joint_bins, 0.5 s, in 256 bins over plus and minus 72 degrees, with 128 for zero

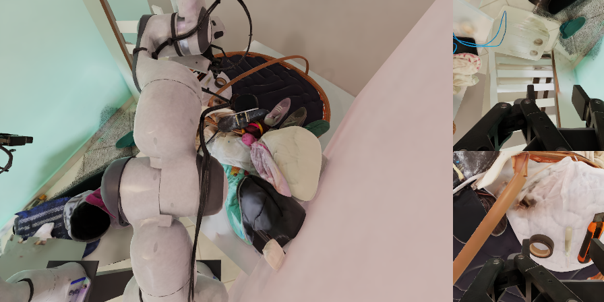R joints -7 25 6 -74 -7 107 22, 727 -301 375, 14 -9 -99, 40 92 -3, 67. L joints -32 -54 31 -151 31 128 -13, 422 266 406, 47 -7 -88, 16 99 0, 45. Camera 96 -374 975, 44 0 -90, -1 -100 0

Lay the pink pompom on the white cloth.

130 98 128 83 95 127 131 190 128 128 128 128 128 128 128 128
